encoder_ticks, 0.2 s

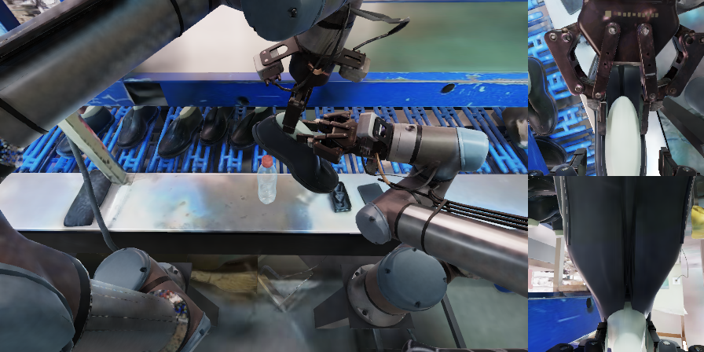R joints -56 -64 -156 26 125 -7, 278 -85 367, 33 93 -18, -94 34 0, 37. L joints -129 -87 -85 -101 98 -110, 289 -57 396, 6 16 -99, -94 33 0, 69. Camera -117 -3 774, 56 1 -83, 1 -100 -1
1415,1320,277,2348,3472,1969,37,579,1061,1076,898,3167,802,69

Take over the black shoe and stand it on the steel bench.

1415,1320,277,2348,3472,1969,0,580,1063,1068,904,3168,803,70
